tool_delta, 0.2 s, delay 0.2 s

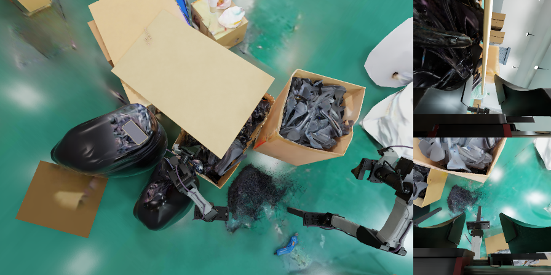R 741 944 56, 5 87 48, 100 0 -9, 87. L -65 1269 230, 50 17 85, 0 -98 19, 54. Camera 1719, -1 97 23, 100 1 0

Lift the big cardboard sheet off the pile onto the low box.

L498505500497497502499
